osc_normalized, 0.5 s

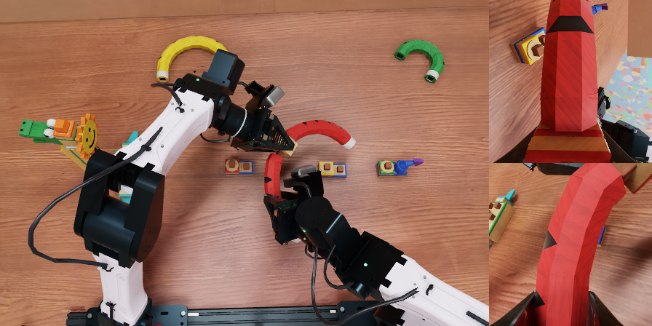R 221 -29 136, 62 52 -59, 32 -85 -41, 30. L 325 -51 152, -24 -82 -52, -22 -48 85, 31. Camera 19 24 908, 34 1 -94, -2 -100 -1

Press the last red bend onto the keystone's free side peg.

[0.025, -0.018, 0.000, 0.017, 0.004, 0.013, 1.00, 0.000, 0.000, 0.000, 0.000, 0.000, 0.000, 1.00]
